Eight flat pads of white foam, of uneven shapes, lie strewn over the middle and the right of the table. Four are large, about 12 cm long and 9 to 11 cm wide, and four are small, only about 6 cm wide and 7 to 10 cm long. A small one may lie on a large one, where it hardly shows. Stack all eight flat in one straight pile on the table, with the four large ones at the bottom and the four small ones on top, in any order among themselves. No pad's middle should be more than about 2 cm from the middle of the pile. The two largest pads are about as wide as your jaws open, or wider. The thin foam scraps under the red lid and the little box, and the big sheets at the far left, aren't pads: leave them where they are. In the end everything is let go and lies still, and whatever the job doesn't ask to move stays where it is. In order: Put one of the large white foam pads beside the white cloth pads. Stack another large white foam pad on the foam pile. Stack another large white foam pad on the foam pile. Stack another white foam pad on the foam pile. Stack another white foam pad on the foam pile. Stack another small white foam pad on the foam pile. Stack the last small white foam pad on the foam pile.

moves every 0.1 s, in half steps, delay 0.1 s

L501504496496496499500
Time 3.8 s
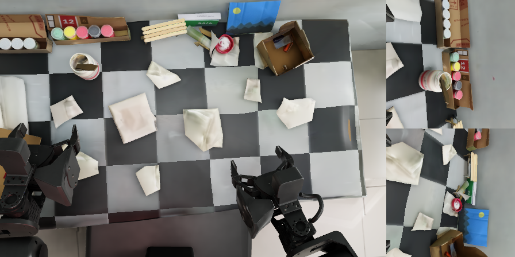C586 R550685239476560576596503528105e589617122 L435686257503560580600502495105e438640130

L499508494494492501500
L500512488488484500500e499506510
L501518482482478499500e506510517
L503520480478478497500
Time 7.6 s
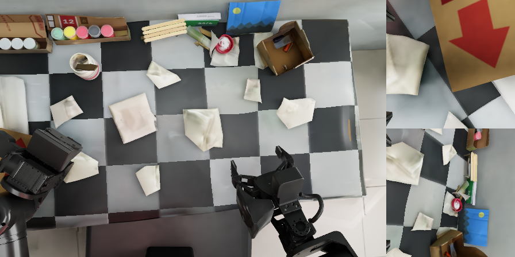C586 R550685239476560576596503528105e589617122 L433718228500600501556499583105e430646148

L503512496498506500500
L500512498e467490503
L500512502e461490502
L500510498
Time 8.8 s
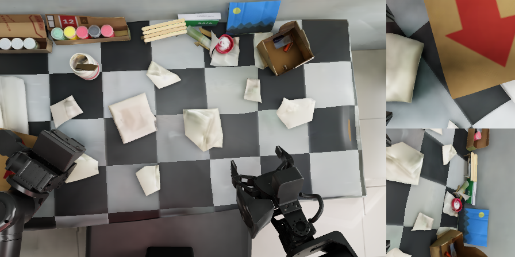C586 R550685239476560576596503528105e589617122 L434724228501600500558500581105e420643149

L499506504
L500506502e485496504
L500508502e483494504
L500508500
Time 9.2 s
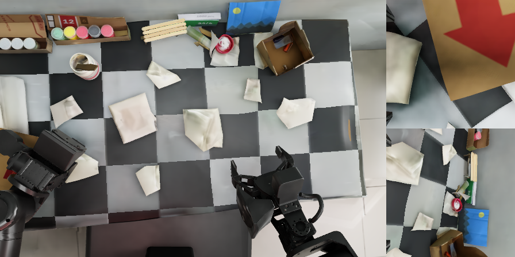C586 R550685239476560576596503528105e589617122 L433725228500600500558500581105e419643149

L502508502
L500500500
L500500500
hold
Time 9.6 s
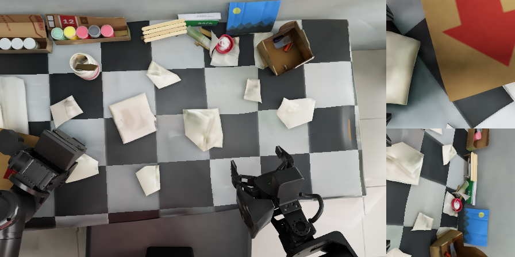C586 R550685239476560576596503528105e589617122 L434726228500600500558500581107e418643150

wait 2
L500490502500500500493
L498480502500500500493
L498478502502500500486
L498484502502500502486
L500492500500500500486
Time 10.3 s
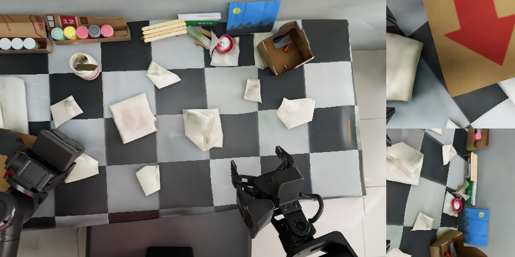C586 R550685239476560576596503528105e589617122 L433722228500600500558500581092e418642149

L500496502500500500486e488496502
L500498500500502500487e488496502
L500498500500502500490
L500500500500500500490
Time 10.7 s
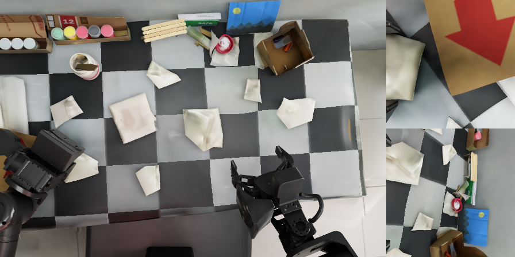C586 R550685239476560576596503528105e589617122 L433722228500600500559500581085e417642149

L500500500500500500493
hold
L500492500
L500484500
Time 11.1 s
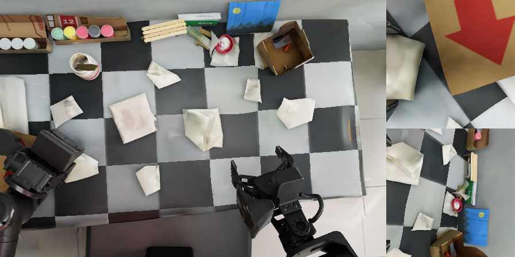C586 R550685239476560576596503528105e589617122 L433721228500600500559500581085e416642149

L500468502
L500456502
L500462502e472486498
L500474502e468484499
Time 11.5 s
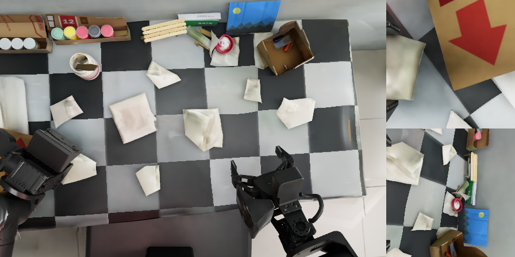C586 R550685239476560576596503528105e589617122 L433714228500600500558500581085e415641148

L502488498
L504496499
hold
hold
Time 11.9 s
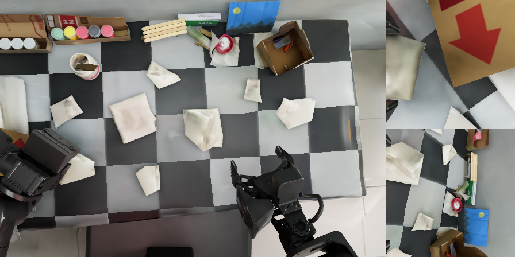C586 R550685239476560576596503528105e589617122 L433713228500600500559500581085e412640149

hold
L513500508500504500490
L526500518500508500490
L543502535500516500490
L554502544500520500490e497510560
L552502544502518500490e493506562
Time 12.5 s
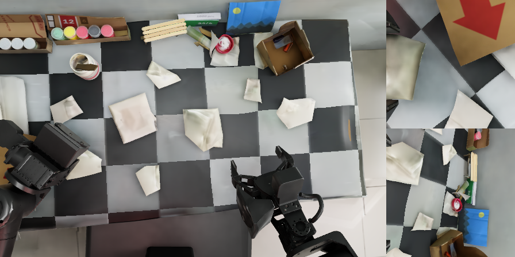C586 R550685239476560576596503528105e589617122 L441713234500600500566500575084e414642155

L550502544502520500490
L556504546500520500490
L560502549500520500490
L538502532500514500490e501500551
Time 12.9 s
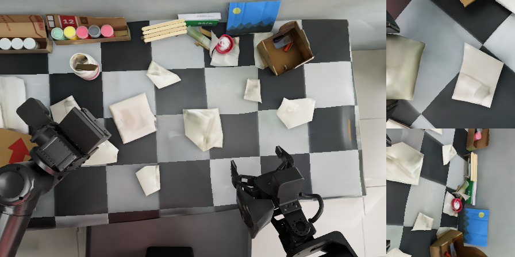C586 R550685239476560576596503528105e589617122 L452714242500600500576500566084e415643167

L536502531500514500490e498496552
L545502541500518502490
L562500549500522500490
L538502534500514500490
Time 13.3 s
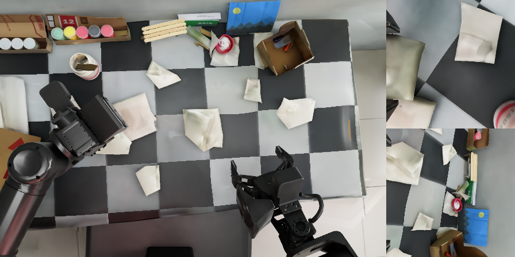C586 R550685239476560576596503528105e589617122 L461714250500600500583500556084e418643178

L534502533502512500490
L541504536502516500490e512488558
L549502537500518500490e513486565
L534502531500514502490
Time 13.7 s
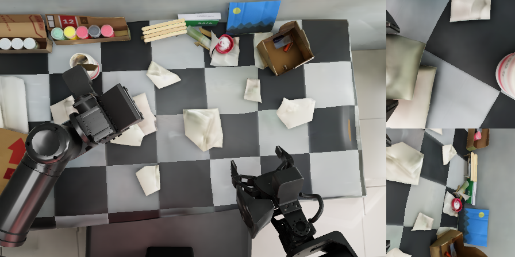C586 R550685239476560576596503528105e589617122 L469715256500600500588500547084e422643188

L520502517500506500490
L514504514500504500490
L514510514500506500490e502488531
L520508517500508500490e499486534
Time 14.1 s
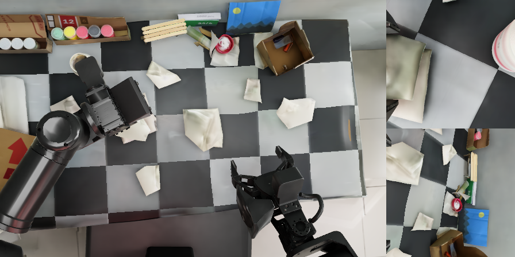C586 R550685239476560576596503528105e589617122 L473716259501600500590499543084e424641194

L510506514500506502490
L510506512
L513506510502504500490
L507510507
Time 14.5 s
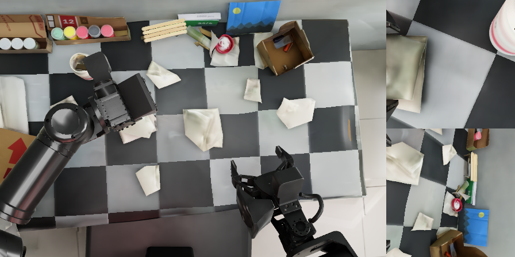C586 R550685239476560576596503528105e589617122 L475717261500600500591500541084e425639199

L503512505e493490517
L502508502e490488517
L497502504500502500521
L500500502500500500521
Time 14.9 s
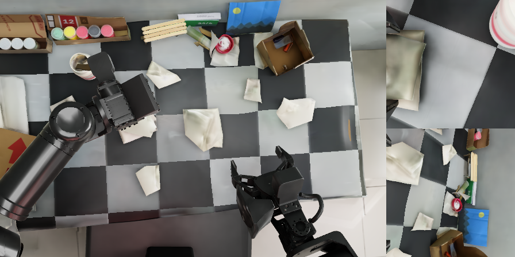C586 R550685239476560576596503528105e589617122 L476719262500600500592500540087e424638200

L498500502500500500517
L500500502500500500506
hold
hold
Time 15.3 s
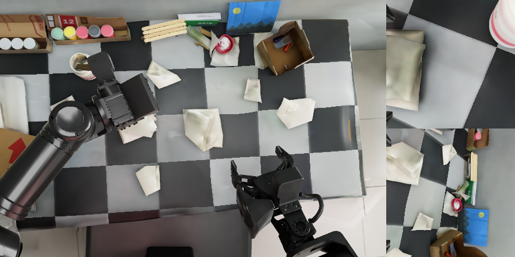C586 R550685239476560576596503528105e589619123 L476719262500600500592500540104e423638201

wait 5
R493508507498500500500 L494490499
R486516516494502499500 L488482498500504500500
R471528530490504501500 L464470499500510500500
R460534541490504501500e494560558 L446460498500514500500
R460528541492504501500e500552559 L445462504502510500500
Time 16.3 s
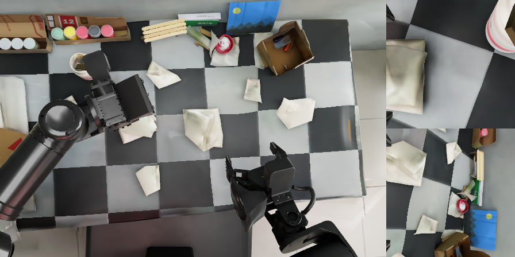C586 R546691244479566572597504524105e587625128 L470714261500600499594500534104e418636201

R460528541492502501500 L447466502502512500500e447468504
R460532541490502501500 L442468498502516500500e441462506
R457534544488504500500 L432466498502518502500
R469520534494502501500e490536553 L456476498500512500500
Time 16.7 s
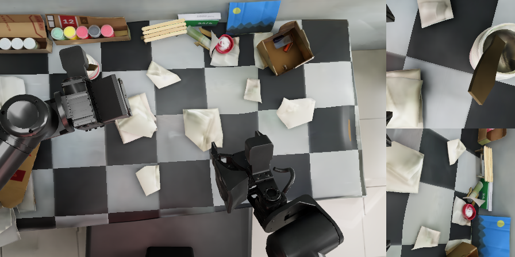C586 R540699250482572567597505522105e584635139 L458708260500600500597500524104e408630201

R467520536493502503500e494532556 L456474500500510500500
R466534538490502501500 L444468496502514500500
R457536544488504500500 L431464500502516500500e449454501
R467522534492504501500 L455474502502512500500e465462505
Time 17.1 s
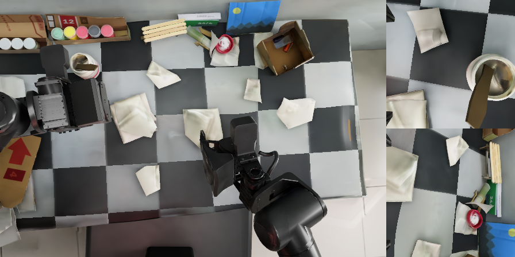C586 R533705257483577562598507519105e580641150 L447702259501600499599499515104e401624200

R469518532493504503500e495518552 L453476501502512502500
R469528532492504503500e499518561 L446472494500516500500
R468532538490502501500 L430466498500514502500
R476520529494502499500 L451476501500510500500
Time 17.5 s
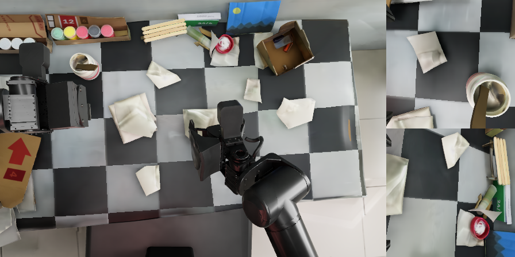C586 R528711262484580557598509515105e576645159 L437697259500600499600500504104e394617200

R481508519498500502500 L458478500502508500500
R488508510498500502500e516502529 L456478498502510500500
R489508508e522500531 L455478502502510502500
R495508509498500498500 L465482503500508502500
